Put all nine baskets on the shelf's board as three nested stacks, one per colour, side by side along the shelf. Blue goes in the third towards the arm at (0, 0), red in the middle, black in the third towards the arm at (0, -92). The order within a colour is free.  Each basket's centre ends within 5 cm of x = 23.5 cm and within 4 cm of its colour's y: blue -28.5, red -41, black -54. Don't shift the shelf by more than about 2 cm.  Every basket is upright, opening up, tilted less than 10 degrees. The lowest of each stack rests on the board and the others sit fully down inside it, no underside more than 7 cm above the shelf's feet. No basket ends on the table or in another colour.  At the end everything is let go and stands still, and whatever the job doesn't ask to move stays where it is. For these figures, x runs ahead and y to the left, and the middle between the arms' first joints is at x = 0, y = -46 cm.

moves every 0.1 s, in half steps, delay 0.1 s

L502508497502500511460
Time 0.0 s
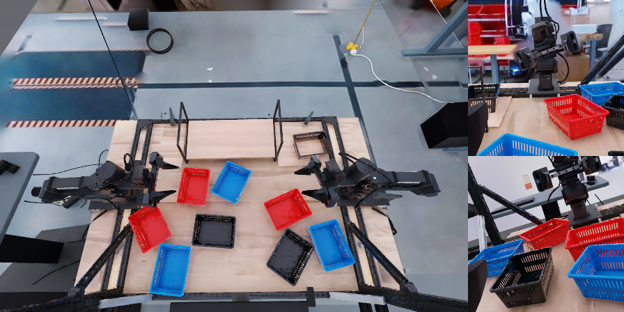C564 R552680312401498490490531594080 L450673313600491499499502400080

L503514492505500524460
L504520491505500534467
L506522489505500536487
L506522489505500536500
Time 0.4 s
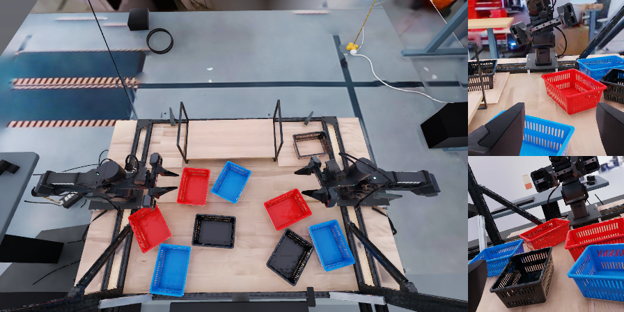C564 R552680312401498490490531594080 L450676312600508498498505400037

L506524489507500538500
L506526489507500538500
L507524488508500536500
L507526488506498535500
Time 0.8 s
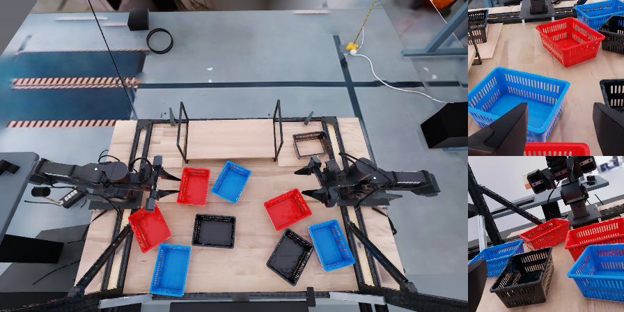C564 R552680312401498490490531594080 L451681309594533499496508400035

L506528489507498538500
L506530489507498538500
L506532489508498536500
L506536489508496536500
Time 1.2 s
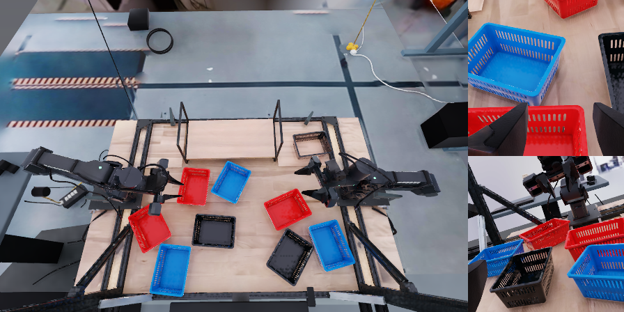C564 R552680312401498490490531594080 L453687307582557502494512401035

L504538488507496538500
L504536488508496536500
L504540491508496536500
L503542492508496533500
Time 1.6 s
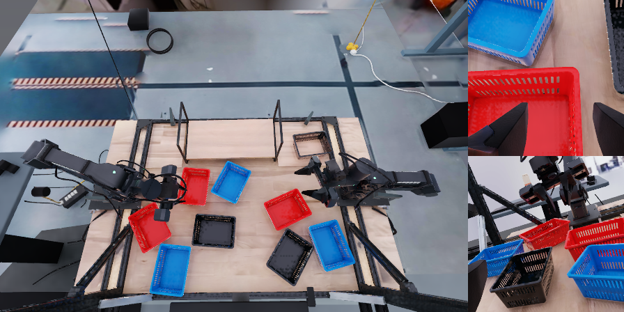C564 R552680312401498490490531594080 L453695305564576508493516402035

L502538494506496529500
L502530494505498524500
L504524495504498518500
L501520496502498514500
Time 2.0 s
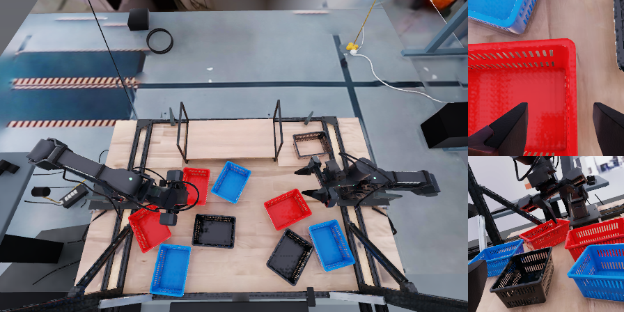C564 R552680312401498490490531594080 L454702304548587512492519402035

L500518497503498512500
L501514498503498510500
L501510498502498507500
L501510498502500507500
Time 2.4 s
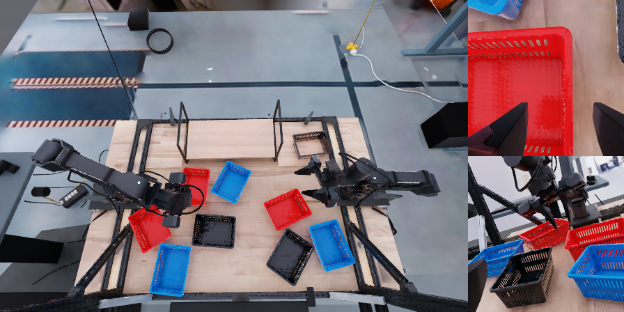C564 R552680312401498490490531594080 L454705303541590514491520402035

L500506500
L500508500502500504500
L498510499501498506500
L500508497
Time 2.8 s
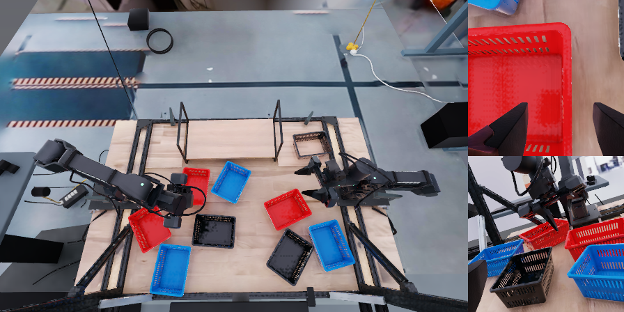C564 R552680312401498490490531594080 L454707303538591516491520403035

hold
hold
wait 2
L504512501
L508528503
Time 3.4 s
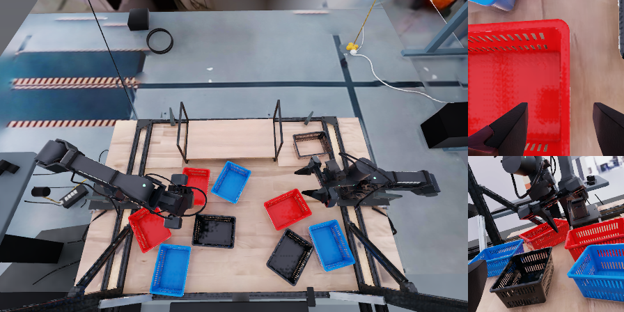C564 R552680312401498490490531594080 L454708302537591516491520402035

L506536502
L502536501
L499532502
L500526500
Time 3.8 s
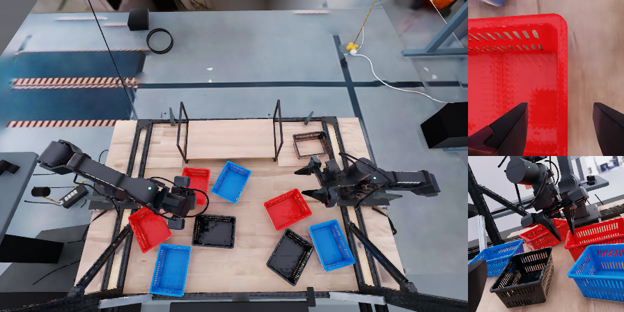C564 R552680312401498490490531594080 L455715303537591516492520402035

L500518500
L500512500
L499506502500502500465
L497502500500502500465
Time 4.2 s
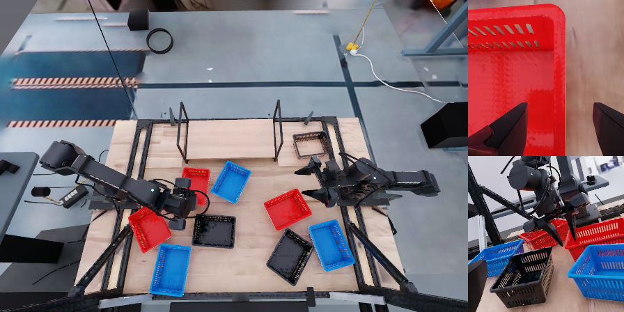C564 R552680312401498490490531594080 L455718303537591516492520402029

L499502502500500500478
hold
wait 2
L500466500
L500430500
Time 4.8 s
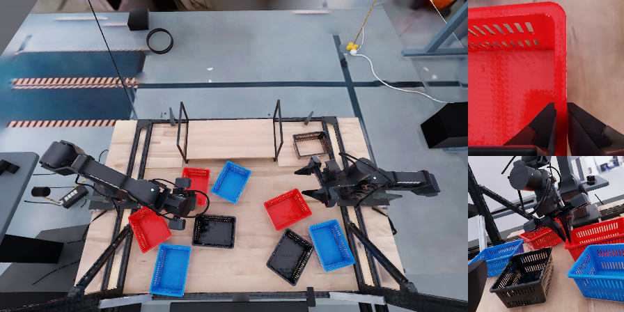C564 R552680312401498490490531594080 L455717303538591515491520402005

L500400500
L497392500
L500430500
L500476500
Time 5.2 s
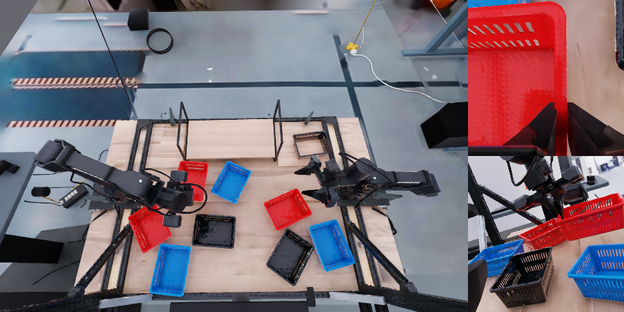C564 R552680312401498490490531594080 L455699303537591516492520402005

hold
hold
hold
R507504510504496491460 L511500516
R514510518509494484460 L521500528
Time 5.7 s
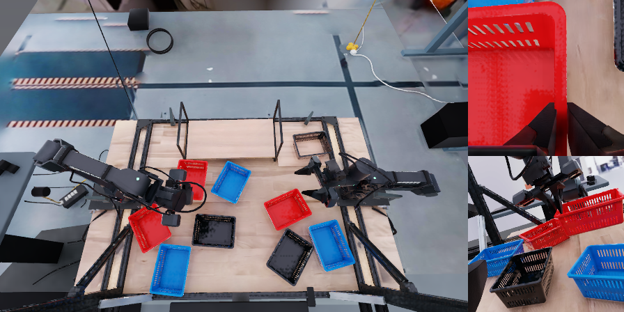C564 R552680313400499491491531595074 L455698303537592515492520402005

R522512524514490478466 L530498540501498498496
R524512528515490476485 L532498544
R528512533515490474495 L534498545
R528514533516490472500 L534498545500498500496
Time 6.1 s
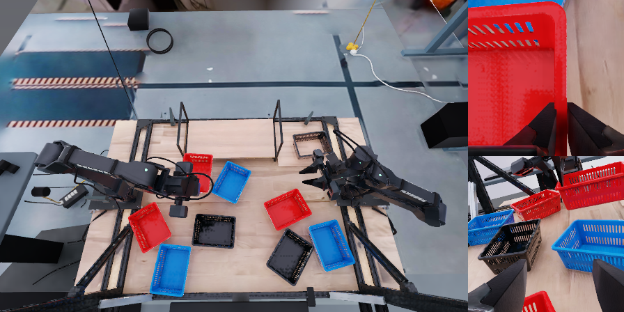C564 R557682318402516485490525596035 L461698311538591516493520402005

R525512534515492474500 L532498547
R524512528514492478500 L534498545
R522512527513494480500 L534498545502498501496
R524512528513494480500 L534498545
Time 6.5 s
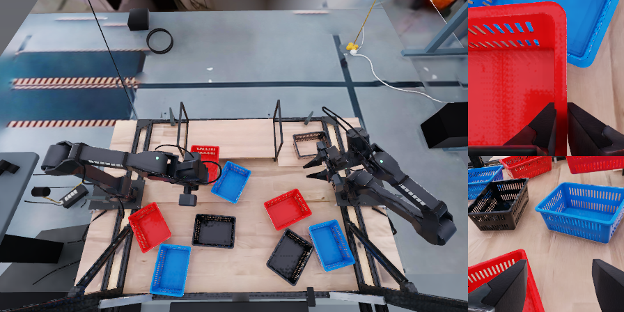C564 R562685324408534483488517598035 L467698320537591516494520402005

R526514535514494475500 L532498547
R528516539518494473500 L534498545500498500496
R533520542518494469500 L534498545
R535522546520496467500 L534498545
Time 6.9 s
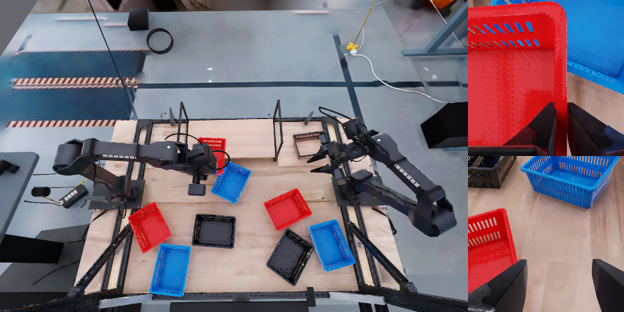C564 R568688332418554483486509599035 L475697330536592517496520402005

R537524548521496466500 L534498545498498499496
R537526548521498466500 L534498545
R537526548521498466500 L532498547
R535528546521498466500 L534498545500498500496
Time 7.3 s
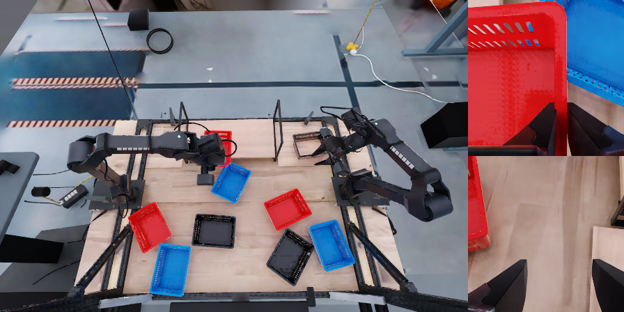C564 R575693340432572488484501599035 L481697338537592517497519402005

R535530544521500466500 L534498545
R535530544521502466500 L534498545502498501496
R522518527513502480500 L520498527
R518518523510500483500 L516500525500498500496
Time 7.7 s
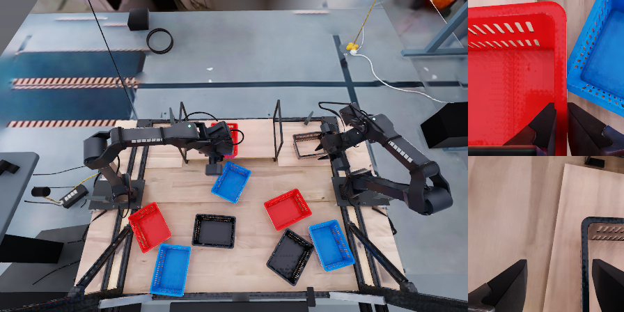C564 R581699348450586499483491598035 L487697347536592518498520402005

R519522524512502481500 L518500526
R519524524513502480500 L520498530
R512514514507500488500 L512498517
R510512510506500489500 L510498513
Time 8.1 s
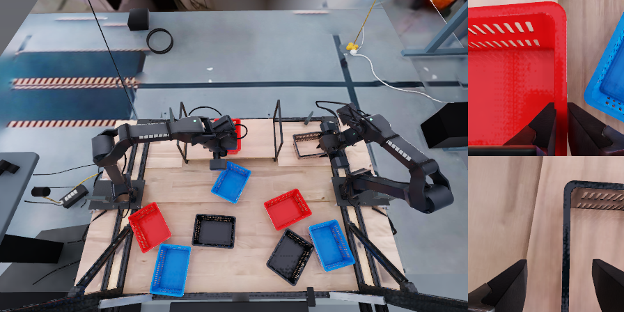C564 R585703353460592506482486597035 L490697352536592518499520402005

R509512512507502490500 L509500514
R509512512507502490500 L509500514500498500496
R508510509506502492500 L509500512
R507508508505500494500 L507498508
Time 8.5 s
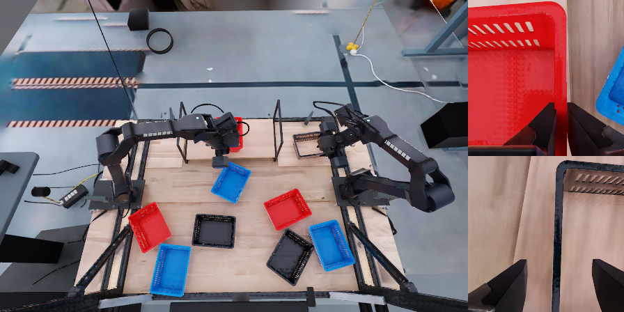C564 R587705355466594510481483597035 L492697355536592518499520402005

R505508506503500492500 L507500508
R505506504 L505498506
R505506504504502495500 L502500507
R505506506504502495500 L505500506
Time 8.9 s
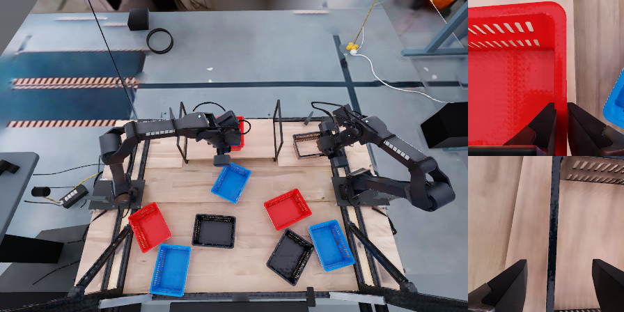C564 R588706356470595512481481596035 L493697356536592518500520402005

R504506505 L504500505
R502504501
hold
hold
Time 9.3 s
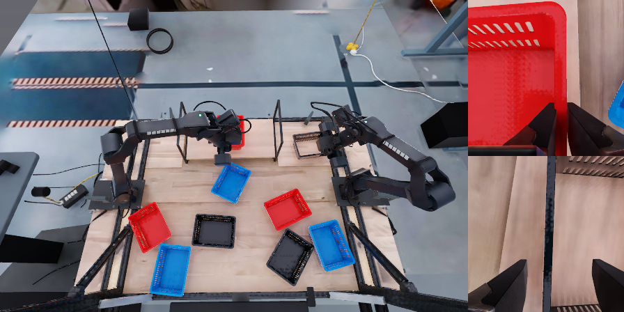C564 R588707357472595514481480596035 L494697357536592518500519402005

hold
hold
R502514504500506500500 L503514500502498501496
R502528507500512500500 L501528498
R501536506500508500500 L500534497
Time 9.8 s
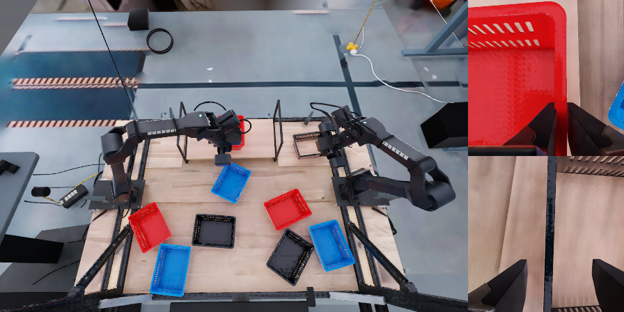C564 R588709357472595515483480597035 L494699357535592518499520402005

R500536503 L500532500
R500534500 L500526500
R501530498 L500524500
R500520500 L500518500
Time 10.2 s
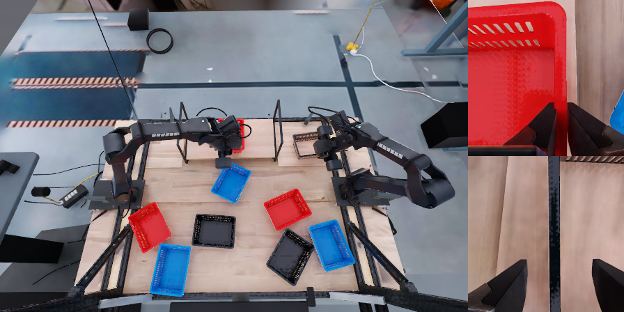C564 R588715358473595515486480597035 L494704356535592519499520402005

R500512500 L500512500
R500506500500500500465 L499506502499500502520
R500502500500500500465 L499502502499500502520
R500500500500500500478 L500500500500500500516
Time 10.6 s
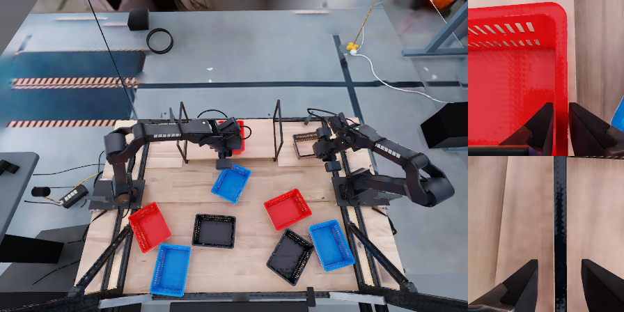C564 R588718358473595515486480597014 L494706357535592518500520402015

hold
hold
hold
hold
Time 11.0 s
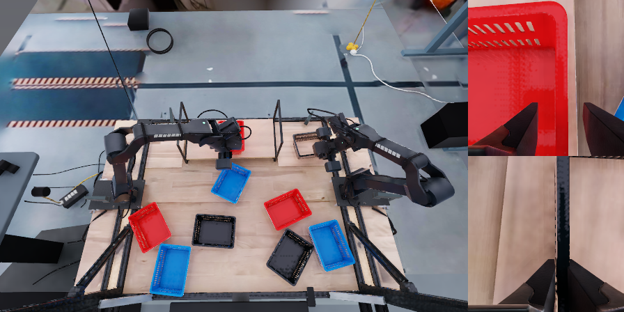C564 R588718358473595515486480597005 L494707357535592518499520402024

R500466500 L500478500
R500430500 L498456499
R500400500 L498436499
R501392498 L497430500
R501430498 L500458500
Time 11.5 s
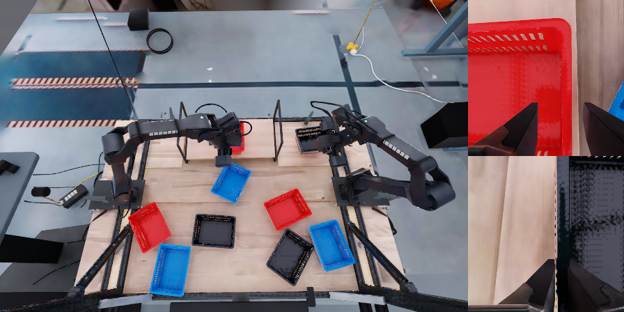C564 R588701358473595515486480597005 L494696357535592518500520402024

R500478497 L500486500
hold
hold
hold
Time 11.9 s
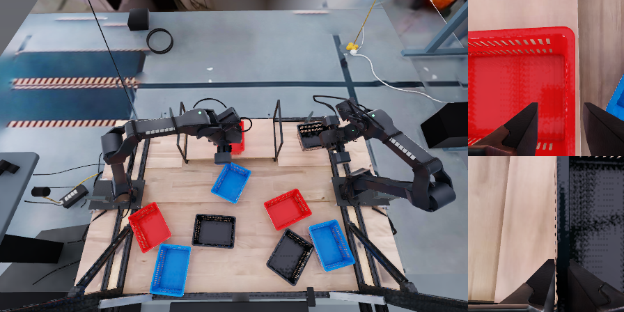C564 R588698358473595515485480597005 L494694357535592519500520402024

hold
R493498480 L510502487500508497510
R482498457 L516502472499516494510
R476498439500498500496 L524504461500522493506
R475498434500496500496 L525504456500524490500
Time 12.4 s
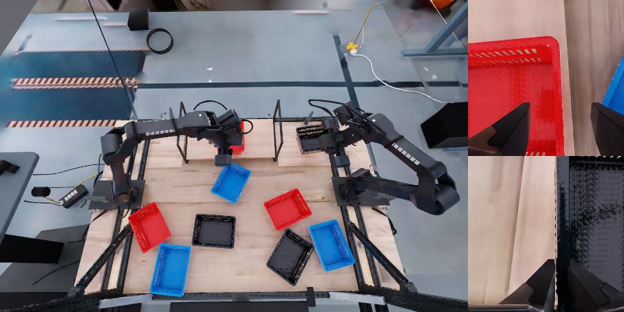C564 R586697352473595516485480597005 L496694353538591516494519402033

R477496430499494502496 L526504455500524490500
R480498430497494500496 L526504455499522492500
R480498430500494500496 L526504455499522492500
R479496432500492500496 L525504456499522492500
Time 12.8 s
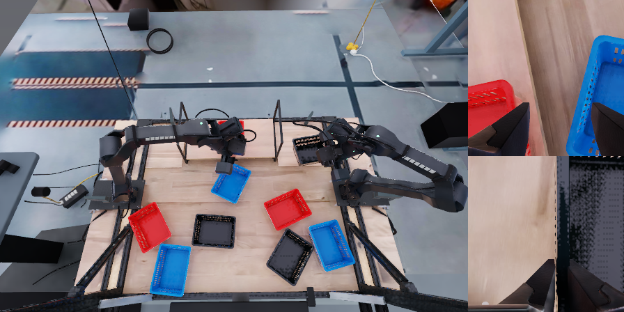C564 R581697337472595515480480596005 L502695343547588507478520405034

R482496431500492500496 L525504456496522492500
R480498430500492500496 L526504455496522492500
R481498428500492500496 L526506455498522493500
R483496430500492500496 L526506455499522492500
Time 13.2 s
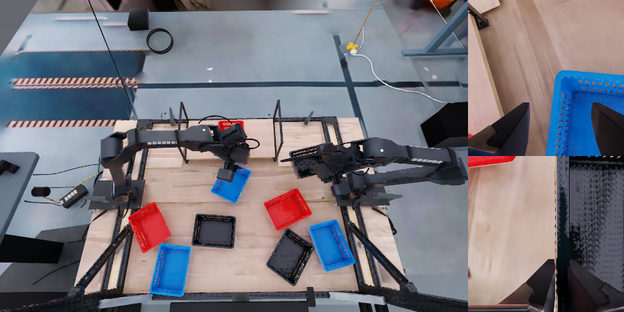C564 R578696325472595514475478594005 L507696336552586499466519408034

R483496430499490502496 L526504455496522492500
R483498430500490500496 L525504456496522492500
R483498430500488500496 L525504456496522492500
R483496430500488500496 L526504455498522493500
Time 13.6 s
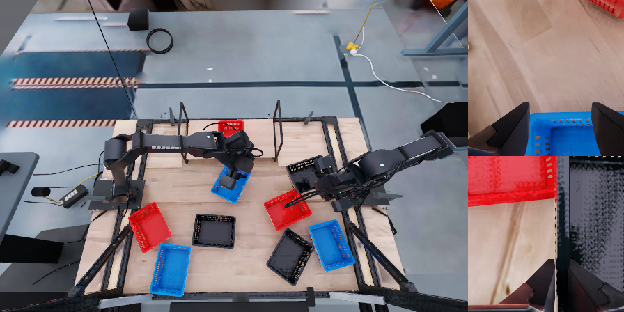C564 R574696312471595513468478592005 L512697327556582489454519413034

R483496430499488502496 L526504455496522492500
R483498430499486502496 L525504454496522492500
R484498428500486500496 L525504456495522494500
R484498428500484500496 L525504456495522494500
